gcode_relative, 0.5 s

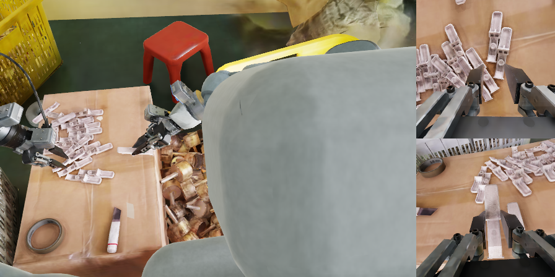R 528 206 63, -8 82 -57, 99 2 -10, 21. L 506 391 76, 11 -44 -89, -98 10 -16, 27. Camera -83 93 845, 62 -9 -78, -15 -99 0

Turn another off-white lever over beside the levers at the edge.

T1 G91 G1 X1.3 Y-0.9 Z-11.2 A-7.9 B-4.3 C1.3 S0.0
T2 G91 G1 X-0.3 Y2.2 Z-11.3 A7.9 B5.3 C-6.8 S27.4
